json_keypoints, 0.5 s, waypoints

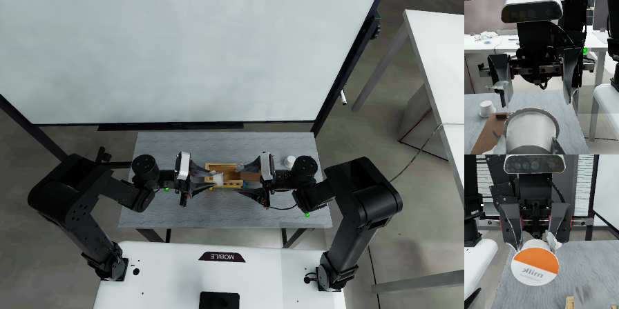R 236 -39 136, -5 100 -1, 100 5 -2, 59. L 235 37 135, 6 -100 -1, -100 -6 1, 30. Camera -86 -24 817, 51 1 -86, 4 -100 1
{"right": {"points": [240.9, -159.0, 136.5, 195.8, -40.9, 136.3, 275.2, -37.3, 135.0]}, "left": {"points": [228.0, 156.8, 135.5, 210.2, 35.5, 135.1, 260.1, 38.5, 134.7]}}

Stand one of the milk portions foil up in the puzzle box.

{"right": {"points": [242.0, -117.1, 133.6, 196.8, 1.2, 133.4, 277.2, 4.5, 132.2]}, "left": {"points": [227.2, 156.7, 138.0, 211.8, 35.6, 138.0, 256.6, 38.2, 138.4]}}
